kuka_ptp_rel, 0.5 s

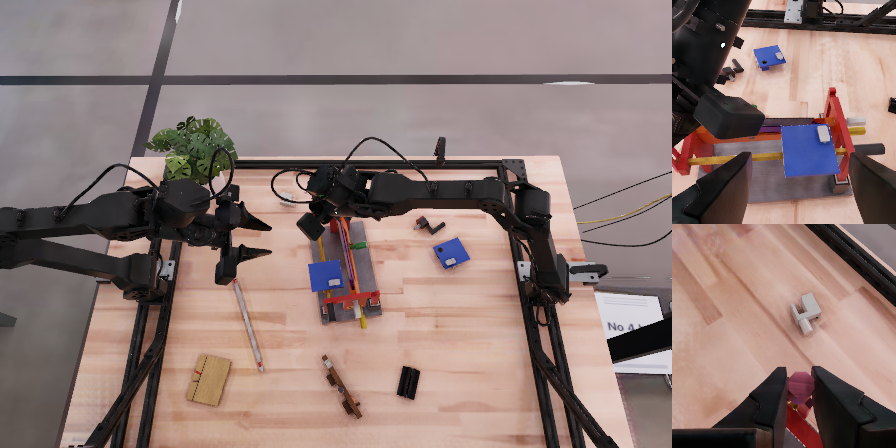R joints -12 120 97 -27 15 18, 168 69 158, 40 56 -73, 80 -60 -1, 10. L joints 7 54 52 -32 1 0, 22 152 280, 6 -84 -53, -100 -7 1, 45. Camera -303 8 1029, 43 1 -90, 1 -100 -1

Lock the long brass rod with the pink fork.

R: PTP_REL {A1 -0.10, A2 0.71, A3 -3.21, A4 3.94, A5 -0.06, A6 -0.08}
R: GRIP(0.0)
L: GRIP(44.9)
